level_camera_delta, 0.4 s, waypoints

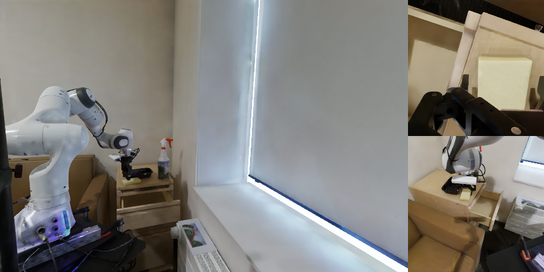R -529 496 1375, 0 100 -1, -63 1 78, 83. Camera 534, 0 13 99, 100 -3 0

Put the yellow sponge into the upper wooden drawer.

R500530507502500499501
